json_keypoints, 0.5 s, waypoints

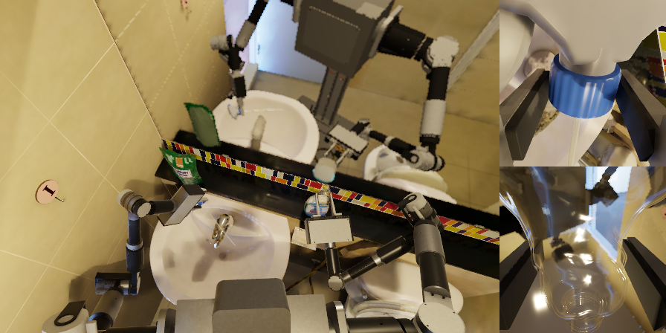R 443 -274 164, 97 3 22, -3 100 0, 42. L 453 171 119, 37 -45 -82, 48 -66 58, 33. Camera 29 -2 1153, 49 -1 -87, -4 -100 -1
{"right": {"points": [325.9, -278.1, 137.3, 444.0, -305.1, 163.7, 441.8, -243.2, 163.8]}, "left": {"points": [408.6, 224.6, 217.3, 465.9, 153.6, 134.9, 440.1, 188.7, 104.0]}}

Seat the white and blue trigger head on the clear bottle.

{"right": {"points": [326.0, -278.1, 137.3, 443.9, -301.7, 163.9, 442.0, -246.5, 164.0]}, "left": {"points": [442.8, -5.6, 385.5, 512.7, -97.6, 345.2, 525.8, -62.1, 315.4]}}
